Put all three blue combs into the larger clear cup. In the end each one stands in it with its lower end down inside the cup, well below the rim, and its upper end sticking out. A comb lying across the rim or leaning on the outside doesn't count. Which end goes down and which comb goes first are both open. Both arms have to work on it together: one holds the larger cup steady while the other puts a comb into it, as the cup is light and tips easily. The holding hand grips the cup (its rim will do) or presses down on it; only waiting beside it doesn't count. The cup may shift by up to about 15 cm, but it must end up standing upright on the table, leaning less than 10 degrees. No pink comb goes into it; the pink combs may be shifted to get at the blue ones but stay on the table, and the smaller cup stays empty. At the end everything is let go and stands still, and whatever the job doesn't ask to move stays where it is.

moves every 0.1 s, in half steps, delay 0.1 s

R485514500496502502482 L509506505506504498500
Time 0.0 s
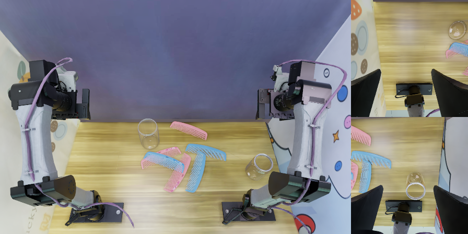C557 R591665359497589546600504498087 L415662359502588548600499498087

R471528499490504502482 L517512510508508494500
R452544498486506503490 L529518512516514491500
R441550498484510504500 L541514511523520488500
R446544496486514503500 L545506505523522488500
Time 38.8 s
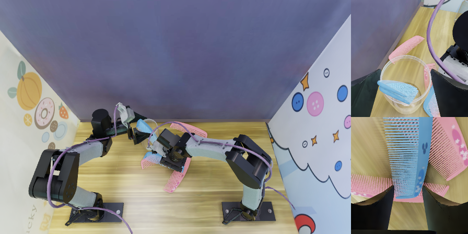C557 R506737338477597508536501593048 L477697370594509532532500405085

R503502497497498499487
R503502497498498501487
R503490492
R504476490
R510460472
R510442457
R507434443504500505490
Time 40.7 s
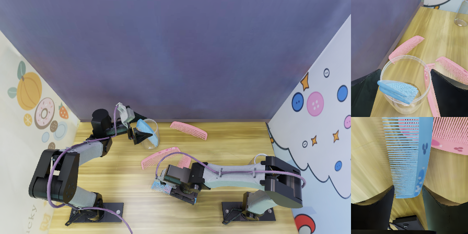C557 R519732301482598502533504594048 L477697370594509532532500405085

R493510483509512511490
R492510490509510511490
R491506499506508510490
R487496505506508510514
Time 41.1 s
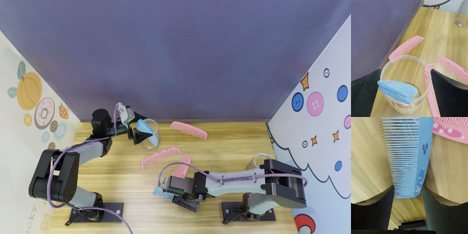C557 R520737298480598504535503593048 L477697370594509532532500405085

R490490506505506507512
R488486507505506507509
R484484509506504508500
R486484508506504508500
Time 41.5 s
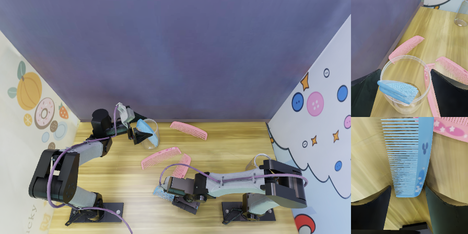C557 R520738298480598504536503593059 L477697370594509532532500405085

R486484508506504508500
R482468509505504507510
R482454509504502505510
R463436515503502501505
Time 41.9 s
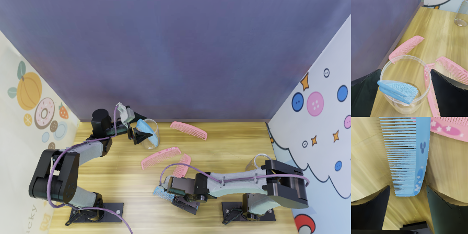C557 R521736298481598506537502593068 L477697370594509532532500405085

R438422523501502502500
R418428532498502501500
R417446534497500493500
R441470529497500493500
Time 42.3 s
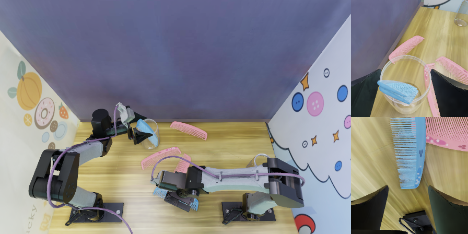C557 R511724301483598506538501592068 L477697370594509532532500405085

R439474530495498493500
R434472534494498490500
R441480531494498496500
R441484529494498496500
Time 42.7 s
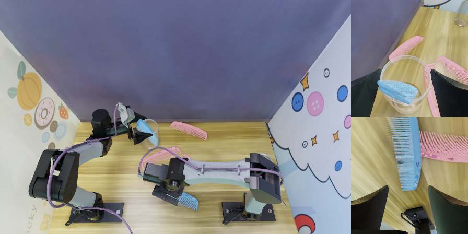C557 R502720305488599505539500592068 L477697370594509532532500405085

R441480529492498492500
R420494537492498490500
R419510540491498489500
R436536533491498489500
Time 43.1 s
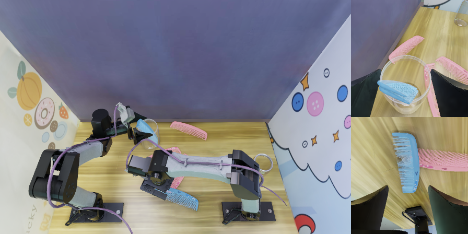C557 R492718309495600502539500592068 L477697370594509532532500405085

R453548524492498490500
R468548517492498492500
R474540515493498494500
R480530515494498496500
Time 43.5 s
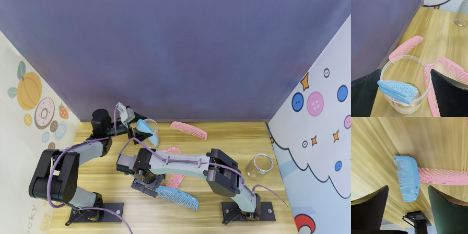C557 R486725311500600500538500592068 L477697370594509532532500405085

R487526512
R491526510
R495526509
R496530510
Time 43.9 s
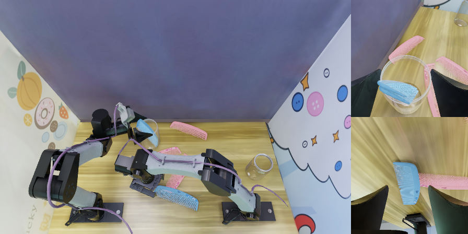C557 R484727312500600500538500592068 L477697370594509532532500405085

R501536508494500496500
R505540507493500494500
R510540504493500494500
R511534506495500493500
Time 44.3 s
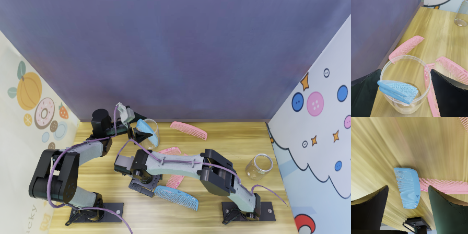C557 R483729312498600500538501592068 L477697370594509532532500405085

R511528506495500493500
R507522506495500493500
R507522506495500493500
R507522506495498493500
R508522508496498495500
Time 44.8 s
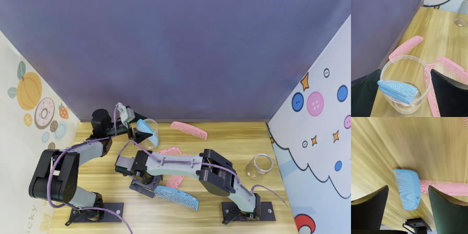C557 R484731312499600500538500592068 L477697370594509532532500405085

R505516507494500496500
R503508503
hold
hold
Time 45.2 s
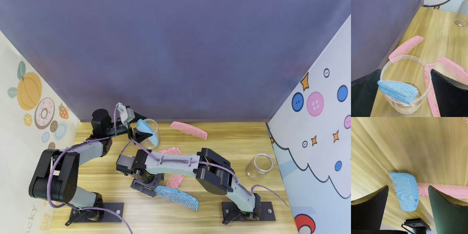C557 R485733313501600498538502592068 L477697370594509532532500405085

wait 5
R496498502
R496498502
R496498502
R502500495503496501500
R506504489503494501500
R513510484502492499500
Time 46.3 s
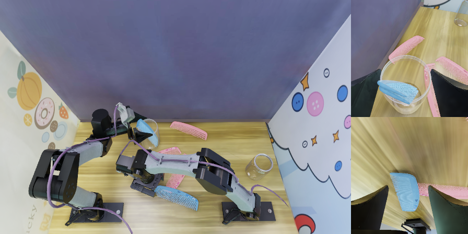C557 R484733313501600497538502592068 L477697370594509532532500405085

R519514483502490499500
R518514482502490499500
R515512483503492501500
R510508487503494503500
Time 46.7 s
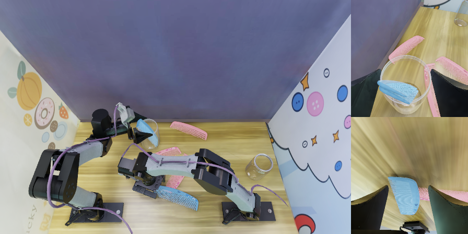C557 R486738311502600497535502593068 L477697370594509532532500405085

R507504491503494503500
R507498491
R507500491
R507500491
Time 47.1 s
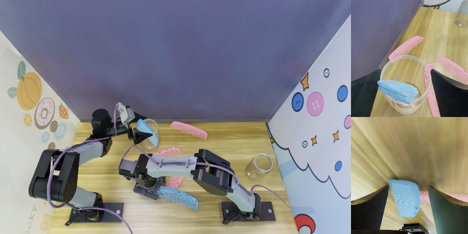C557 R487739311502600497535502594068 L477697370594509532532500405085

R507498491
R507498491
R507498491
R505498491500498500466
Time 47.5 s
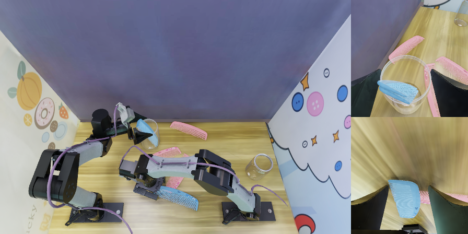C557 R487739311500600498534502594068 L477697370594509532532500405085

R506498493499498498466
R505500496499500498482
R504500498499500498488
R504500498499500498488
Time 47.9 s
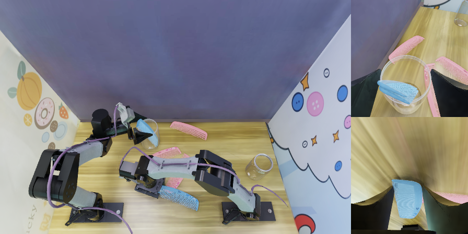C557 R487739310501600498533501594048 L477697370594509532532500405085

R504500498500500500488
R502480499
R503462501501500502490
R494428518502498514490
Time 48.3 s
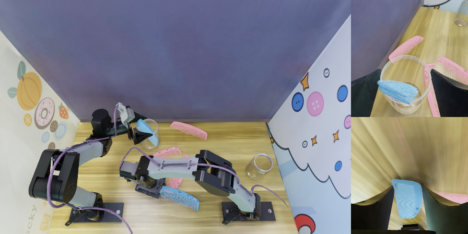C557 R489738310503600497533501594048 L477697370594509532532500405085

R480398534506496530490
R473366555508494546490
R476356568509494553490
R484362578509494553490
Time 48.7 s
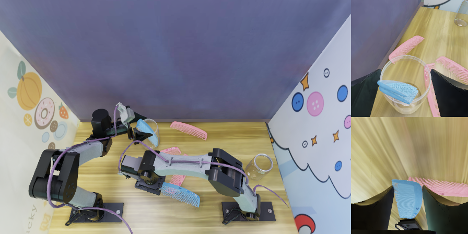C557 R486722314486599500529504596048 L477697370594509532532500405085

R486372575509492553490
R490380569508490551490
R490380565508490551490
R490376565508490551490
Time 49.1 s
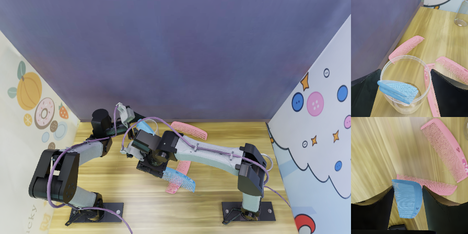C557 R484703325460591505526506596048 L477697370594509532532500405085

R490374565509490553490
R487368564509490554490
R485360564510490556490
R484352565511490558490
